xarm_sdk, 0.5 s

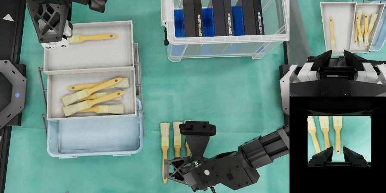R -206 -107 18, 0 -1 -100, -3 -100 1, 27. L 111 185 246, 0 -7 -100, -100 -7 0, 35. Camera -150 0 799, 18 3 -98, 1 -100 -2
right.set_servo_cartesian([-205.9, -107.0, 17.8, 179.4, -0.1, -1.8])
right.set_gripper_position(362)
left.set_servo_cartesian([111.2, 184.9, 246.3, 179.7, -4.1, -85.8])
left.set_gripper_position(470)

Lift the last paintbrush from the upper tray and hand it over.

right.set_servo_cartesian([-204.4, -99.3, 59.1, 181.3, 0.0, 5.2])
right.set_gripper_position(385)
left.set_servo_cartesian([123.0, 174.1, 227.3, 179.8, -3.3, -84.8])
left.set_gripper_position(315)
